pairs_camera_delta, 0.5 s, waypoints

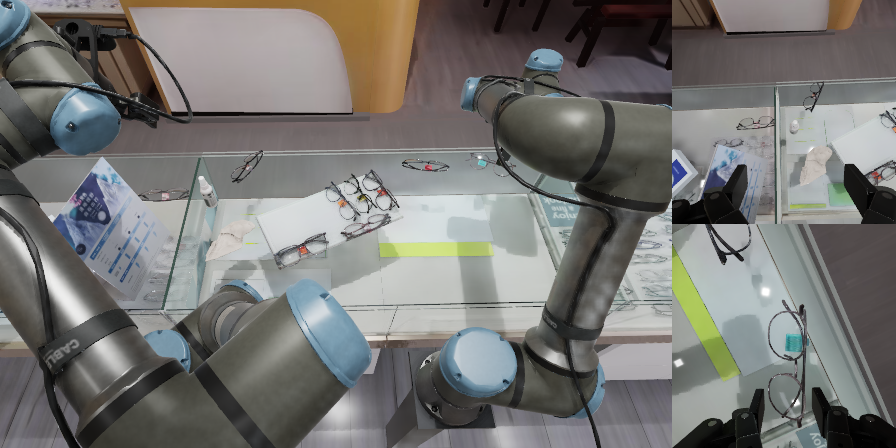R 494 -201 1179, 0 57 82, 40 -75 52, 47. L -380 -186 732, 0 10 100, 100 1 0, 88. Camera 916, 0 -57 -82

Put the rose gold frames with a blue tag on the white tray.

R: position x=+7 y=+2 z=+1 rotation rx=+0.0 ry=+1.1 rz=+1.7
